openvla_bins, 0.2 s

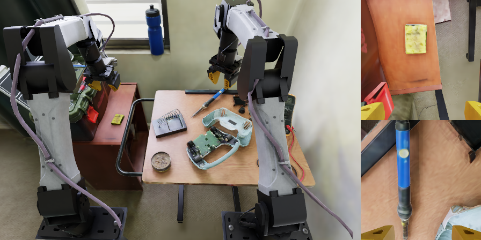R 150 -136 705, 0 69 72, 74 48 -46, 40. L -288 -126 751, 5 61 79, 99 8 -11, 58. Camera 559, -2 -64 -77

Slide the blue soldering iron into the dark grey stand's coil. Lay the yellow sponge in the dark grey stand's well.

127 131 134 129 128 130 109 128 129 128 128 129 128 154
